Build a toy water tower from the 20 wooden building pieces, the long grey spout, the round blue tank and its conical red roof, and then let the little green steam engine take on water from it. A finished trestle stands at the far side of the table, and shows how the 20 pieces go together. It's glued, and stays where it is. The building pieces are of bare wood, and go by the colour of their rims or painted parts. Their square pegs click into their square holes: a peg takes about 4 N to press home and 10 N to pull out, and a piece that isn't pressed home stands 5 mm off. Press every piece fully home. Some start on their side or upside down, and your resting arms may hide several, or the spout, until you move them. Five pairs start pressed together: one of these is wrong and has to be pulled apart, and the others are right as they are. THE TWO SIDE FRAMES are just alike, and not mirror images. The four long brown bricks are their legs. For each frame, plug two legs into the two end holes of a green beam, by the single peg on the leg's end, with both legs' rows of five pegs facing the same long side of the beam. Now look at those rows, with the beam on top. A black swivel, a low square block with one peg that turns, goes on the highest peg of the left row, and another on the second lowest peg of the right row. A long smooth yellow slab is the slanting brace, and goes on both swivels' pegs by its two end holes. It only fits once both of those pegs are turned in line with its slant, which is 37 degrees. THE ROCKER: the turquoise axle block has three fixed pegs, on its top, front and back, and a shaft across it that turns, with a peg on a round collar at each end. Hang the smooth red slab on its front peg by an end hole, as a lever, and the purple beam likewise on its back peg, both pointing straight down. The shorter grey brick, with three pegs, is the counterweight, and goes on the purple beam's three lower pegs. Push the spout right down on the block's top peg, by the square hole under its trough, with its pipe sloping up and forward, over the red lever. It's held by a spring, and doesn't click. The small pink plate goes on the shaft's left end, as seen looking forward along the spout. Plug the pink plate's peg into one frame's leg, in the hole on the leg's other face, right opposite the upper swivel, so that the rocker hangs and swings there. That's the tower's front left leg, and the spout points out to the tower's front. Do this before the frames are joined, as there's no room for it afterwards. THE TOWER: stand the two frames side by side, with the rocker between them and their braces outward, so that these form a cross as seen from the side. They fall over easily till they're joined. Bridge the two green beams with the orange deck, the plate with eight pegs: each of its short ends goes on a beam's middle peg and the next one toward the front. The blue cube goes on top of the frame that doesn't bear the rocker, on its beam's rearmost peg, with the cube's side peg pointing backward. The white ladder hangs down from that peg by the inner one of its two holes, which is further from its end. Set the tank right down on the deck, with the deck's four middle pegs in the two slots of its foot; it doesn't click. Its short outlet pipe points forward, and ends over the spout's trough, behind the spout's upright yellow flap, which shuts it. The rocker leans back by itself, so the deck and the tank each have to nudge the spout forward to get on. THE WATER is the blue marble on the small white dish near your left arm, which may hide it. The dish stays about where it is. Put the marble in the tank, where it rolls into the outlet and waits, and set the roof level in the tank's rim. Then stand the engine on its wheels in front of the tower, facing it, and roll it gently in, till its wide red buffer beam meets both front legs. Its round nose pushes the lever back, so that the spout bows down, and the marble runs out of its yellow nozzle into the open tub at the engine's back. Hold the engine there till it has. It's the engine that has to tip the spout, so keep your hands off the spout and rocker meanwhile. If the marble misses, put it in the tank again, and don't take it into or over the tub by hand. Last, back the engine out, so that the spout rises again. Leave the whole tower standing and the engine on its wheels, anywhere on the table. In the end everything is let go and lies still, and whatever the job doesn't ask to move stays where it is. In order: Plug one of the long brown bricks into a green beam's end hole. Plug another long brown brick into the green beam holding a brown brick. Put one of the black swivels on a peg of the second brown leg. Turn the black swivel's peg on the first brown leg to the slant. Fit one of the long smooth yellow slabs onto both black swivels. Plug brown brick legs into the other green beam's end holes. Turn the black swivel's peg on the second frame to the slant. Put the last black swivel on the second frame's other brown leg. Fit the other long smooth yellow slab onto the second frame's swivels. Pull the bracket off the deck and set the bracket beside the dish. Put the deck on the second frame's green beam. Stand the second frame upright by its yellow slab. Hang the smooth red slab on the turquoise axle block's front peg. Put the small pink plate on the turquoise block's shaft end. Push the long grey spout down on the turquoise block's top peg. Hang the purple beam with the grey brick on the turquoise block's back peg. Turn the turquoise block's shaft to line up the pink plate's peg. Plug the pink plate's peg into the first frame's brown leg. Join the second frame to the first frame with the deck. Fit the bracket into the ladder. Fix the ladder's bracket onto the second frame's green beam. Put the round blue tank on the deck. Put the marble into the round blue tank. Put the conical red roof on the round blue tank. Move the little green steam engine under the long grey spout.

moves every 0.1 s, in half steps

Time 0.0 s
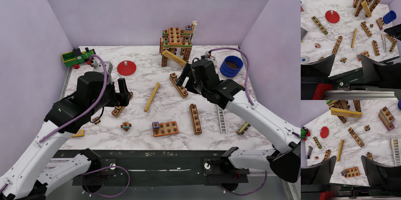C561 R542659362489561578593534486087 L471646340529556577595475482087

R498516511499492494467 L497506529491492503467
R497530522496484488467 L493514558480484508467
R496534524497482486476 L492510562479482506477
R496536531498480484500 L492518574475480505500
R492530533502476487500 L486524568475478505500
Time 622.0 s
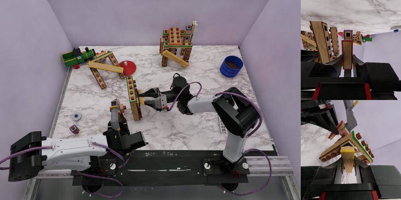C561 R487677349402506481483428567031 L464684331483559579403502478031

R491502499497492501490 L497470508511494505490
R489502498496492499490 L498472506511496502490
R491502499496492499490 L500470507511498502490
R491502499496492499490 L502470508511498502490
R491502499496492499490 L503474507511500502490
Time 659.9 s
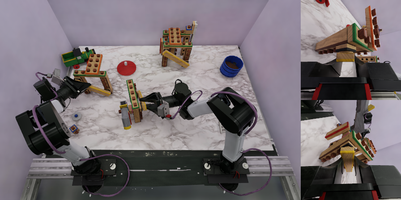C561 R489680345402503479485420558031 L420683375543529585559419497031

L497506498
L497506498
L498506499
L498506499
L498506499
L498506499
L498506499
L498504499
L498504499
L498506499
L498504499
L498504499
L498504499
L498504499
L498504499
L498504499498498499540
L498504499498498499540
L498504499498498499540
L502500501502500501515
L504498501502502501511
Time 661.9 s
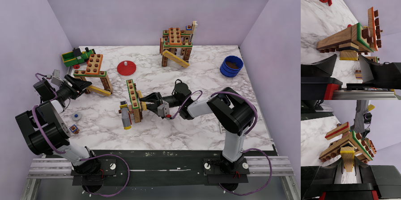C561 R489680345402503479485420558031 L419684375542531585559419501078

L504498501503502502507
L504496501
L504496501
L502494504
L502492504
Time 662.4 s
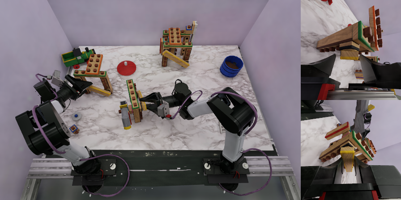C561 R489680345402503479485420558031 L420685375542531585558419501082

L502492504
L501494503
L501494503
L502496501
hold
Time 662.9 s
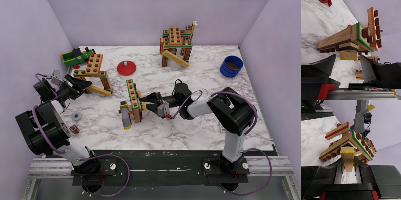C561 R489680345402503479485420558031 L419684375542530586559419500082

hold
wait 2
L498498492
L497498483
L495496475
L496496466
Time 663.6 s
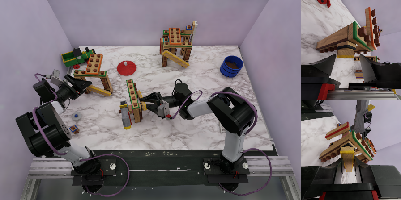C561 R489680345402503479485420558031 L419683374541529586560420498082

L492496461
L493500457
L495502453495502497500
L498504453493502496500
L499504451493504496500
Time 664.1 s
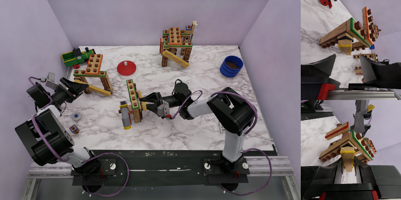C561 R489680345402503479485420558031 L417680368540529587561421498082

L499502451493504496500
L499504451493504496500
L500504452493504496500
L504496469491506499500
L506488487488506504500
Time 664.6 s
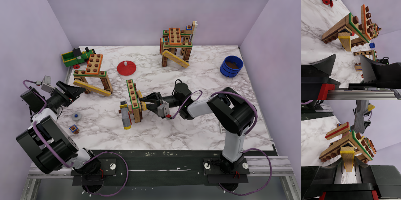C561 R489680345402503479485420558031 L416678361539530587562422499082

L503468502486508510500
L497444512485506519500
L501432510483506525500
L508434498480506527500
L516442484475508527500
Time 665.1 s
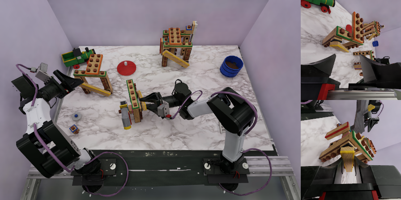C561 R489680345402503479485420558031 L415664365538538584573431498082

L519446472471508526500
L523448477467510528500
L524448485465510532500
L524460514463510533500
L516482537460508531500
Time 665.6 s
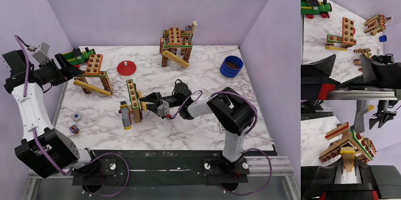C561 R489680345402503479485420558031 L420646367534553578586448497082

L506516530462502521500
L504526537462500521500
L508518539466500526500
L506504538475500524500
L517502547478502529500
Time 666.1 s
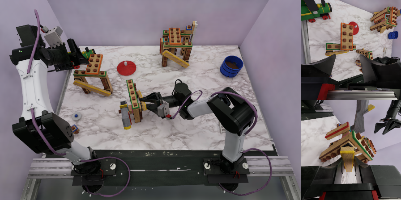C561 R489680345402503479485420558031 L425645378529567569592461499082

L519508544475502531500
L510510535478500526500
L512518544478502529500
L508532539475500531500
L504538555474502536500
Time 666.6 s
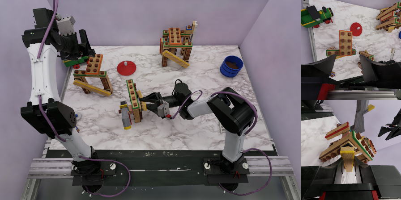C561 R489680345402503479485420558031 L429643389520575564597476499082

L506546557475504534500
L498552532474502528500
L490554515476500525500
L488544507479500524500
L493538510483502522500
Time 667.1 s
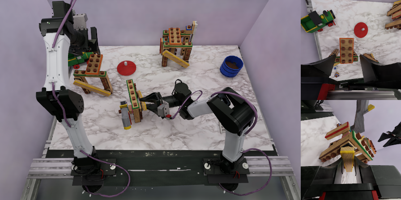C561 R489680345402503479485420558031 L431648397511581557599488498082

L497536512485502519500
L496538507484502516500
L494536501484500513500
L494532501486502514500
L496532502487502513500
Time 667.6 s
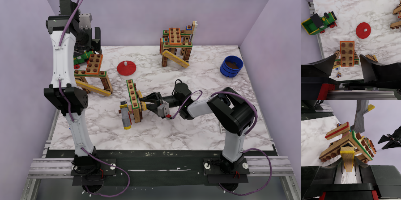C561 R489680345402503479485420558031 L432651401506583555600495497082

L499536502486502514500
L498536499487502513500
L497530498488502511500
L494526494489502509500
L493524493490500508500
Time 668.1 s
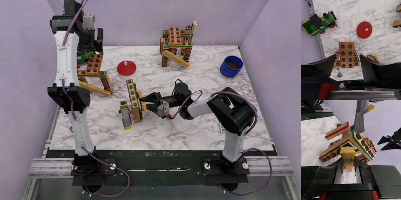C561 R489680345402503479485420558031 L433653402504584554600498495082

L493524493488500507500
L494524494489500505500
L496518495492500504500
L497516493493500503500
L499510494
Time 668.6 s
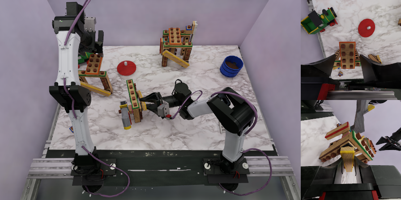C561 R489680345402503479485420558031 L432656401502587549600500495082

hold
L500492500
L501492498
L500492500
L502492501
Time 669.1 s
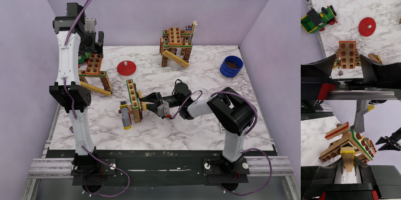C561 R489680345402503479485420558031 L432656401502587549600501495082

L502492501
L502494501
L502496501
hold
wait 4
L499496502
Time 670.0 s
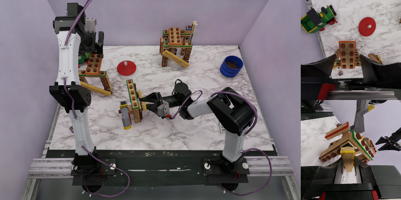C561 R489680345402503479485420558031 L432657401502587548600501495082

L499492502
L499492502
L499492502
L496500502
L493512500498498499500
L493522500
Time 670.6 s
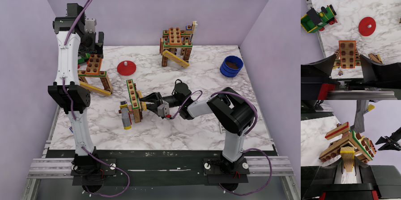C561 R489680345402503479485420558031 L432657401502587549600501495082

L492524504
L491532506
L492526509504498498500
L494516513506498499500
L496512514506498499500
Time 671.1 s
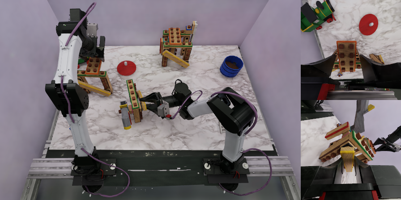C561 R489680345402503479485420558031 L432662400502588547600500495082

L496510517506498499500
L498518513
L499522509
L498520511
L497516508
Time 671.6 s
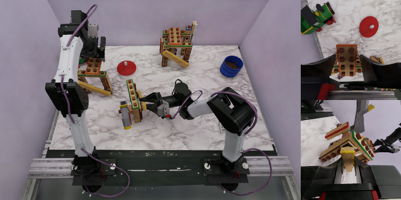C561 R489680345402503479485420558031 L432665402502587548600501495082

L497508505
L496506502
L497504501
L496504499
L497504498
L497504498
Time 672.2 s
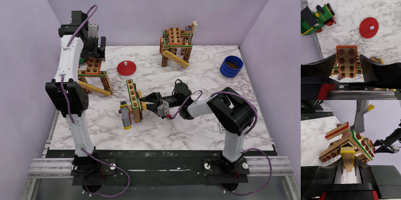C561 R489680345402503479485420558031 L432666403502587549600500496082

L498504499
hold
L500500500501500498460
L500500500500502500460
L500500500500502500460
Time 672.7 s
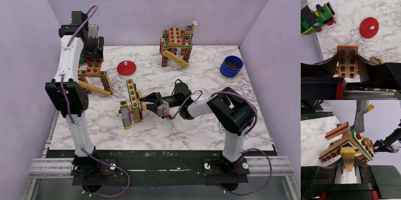C561 R489680345402503479485420558031 L432666403502587549600500496063

L501500498498502499460
L501500498498502499460
L501500498498502499460
hold
hold
hold
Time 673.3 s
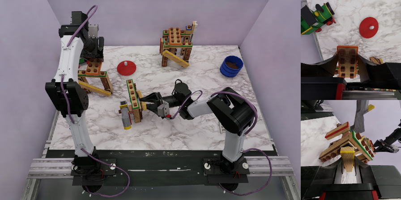C561 R489680345402503479485420558031 L432666403502587549600500496063

hold
hold
L498502503
L497504505
L497506505
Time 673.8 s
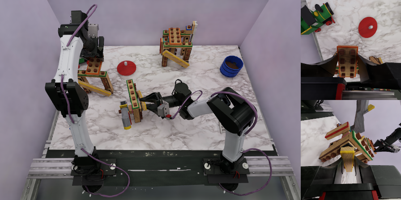C561 R489680345402503479485420558031 L432665403503587549600499495063

L496506502
L496504502
L496502502
L497502501
L499484502
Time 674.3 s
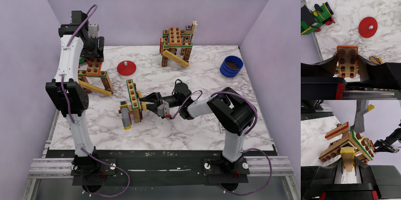C561 R489680345402503479485420558031 L432666403503587548600499495063

L499468502500500500490
L505452496502504501490
L509446482500508500490
L529450452496522502490
L548454436493536503490
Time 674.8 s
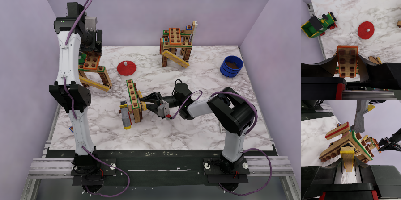C561 R489680345402503479485420558031 L433657404504586552600501491063

L564460422493548503490
L575442416499556504490
L580424412508558503490
L575412413513560502490
L569426414513558502490
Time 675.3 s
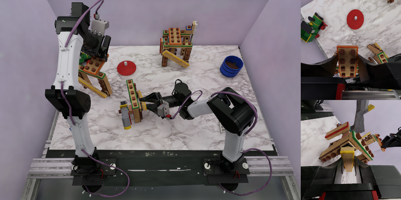C561 R489680345402503479485420558031 L443649391516587547592503462063

L564446418511558502490
L563472419505560503490
L565484423503560502490
L563496427502560501490
L563506427500560500490
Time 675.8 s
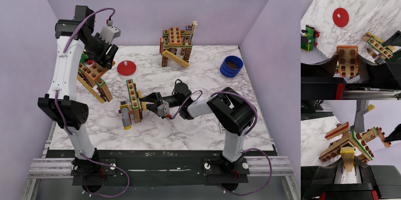C561 R489680345402503479485420558031 L453647379529587540575505434063

L560514427498560499490
L560520427497560498490
L559526426497560498490
L557530425496560495490
L555528424497556493490
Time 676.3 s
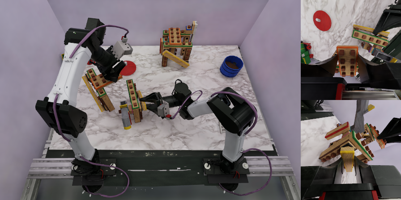C561 R489680345402503479485420558031 L462654367539590522548501413063

L548522431500550493490
L543516439501544491490
L537514459504532491490
L531516475504520491490
L528518483504512493490
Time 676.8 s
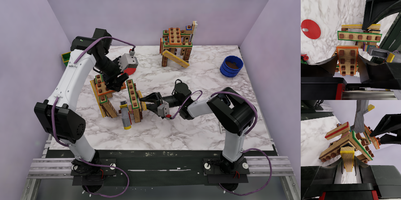C561 R489680345402503479485420558031 L466660359543589512530498405063

L526514486504510493490
L523510487504508493490
L521506487504506493490
L520506484503506492490
L521506483503506492490
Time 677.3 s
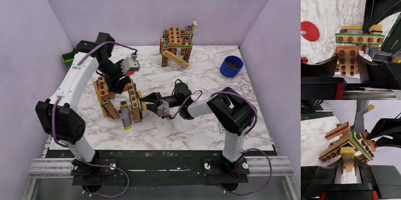C561 R489680345402503479485420558031 L468664359544589511528498404063

L519502482503506492490
L520502484502504494490
L522502486500504493490
L522502486500504493490
L519502486500504493490
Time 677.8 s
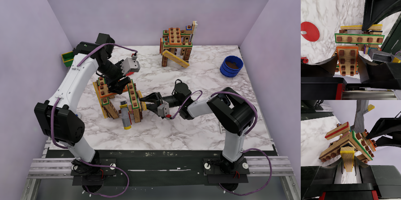C561 R489680345402503479485420558031 L468664359544589512528500404063

L519502486500504493490
L519500489500504493490
L517500492497504493490
L513502494497502493490
L511500495496500495490
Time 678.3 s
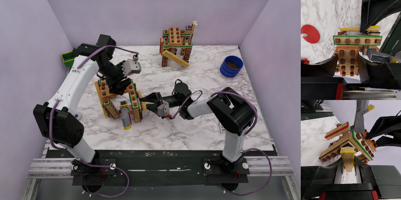C561 R489680345402503479485420558031 L470664358545588513526501403063

L505502496
L503502495
L503502495
L503502495
L503502495
L503502495
L501502496
L497502498
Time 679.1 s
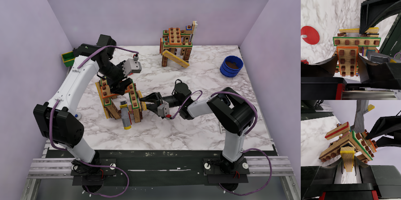C561 R489680345402503479485420558031 L471664358547587512526500403063

L496502495
L496502495
L496502495
L495502497
L495502497
L498502496
L498502496
L498502496
L494502494498500506490
L494504491498500511490
L493506488497500515490
L490506486497500519490
L487506484497498519490
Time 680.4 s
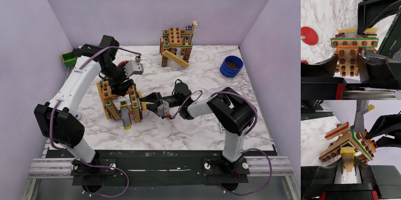C561 R489680345402503479485420558031 L472664356546588511524499403063

L482506481498496521490
L482506473499496519490
L483506465498496518490
L482506459499498516490
L481506461500496514490
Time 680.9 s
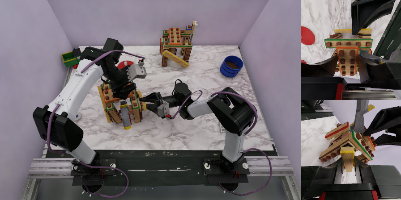C561 R489680345402503479485420558031 L474664351543590509524499403063

L481504468500496514490
L480500472501494513490
L479496484501494513490
L477490487501494513490
L478488493502494511490
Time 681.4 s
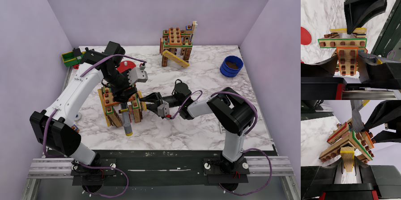C561 R489680345402503479485420558031 L475664347542590508524498403063

L482488495504494512490
L487486498504494512490
L491486499504496512490
L497488505505496511490
L500490514508496510490
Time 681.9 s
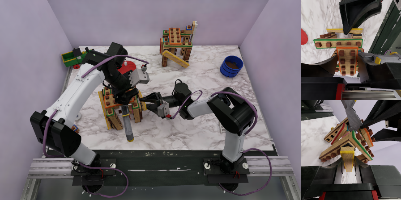C561 R489680345402503479485420558031 L476664344541591505524495403063

L502490523511496509490
L504492527511496509490
L506492530512498508490
L505492532513498509490
L503492531513498509490
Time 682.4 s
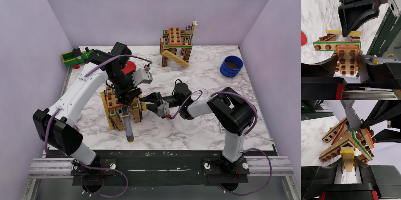C561 R489680345402503479485420558031 L479663344541591504525494403063

L499494531513498509490
L496494531514498507490
L493494532514498507490
L492494531514498507490
L492494531514498507490
L492494531513498506490
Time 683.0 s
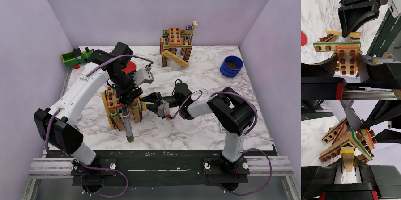C561 R489680345402503479485420558031 L480663344540592505525494403063

L493494529513498506490
L494494527513498506490
L494494520511500502490
L496494514509500501490
L498494506
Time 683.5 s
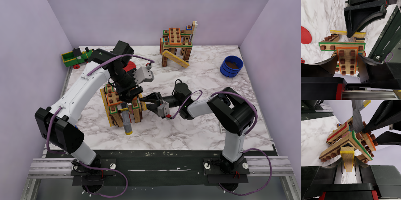C561 R489680345402503479485420558031 L479663347537592509526499404063

L499494502
L500494500
L500494500
L500494500
L501496498
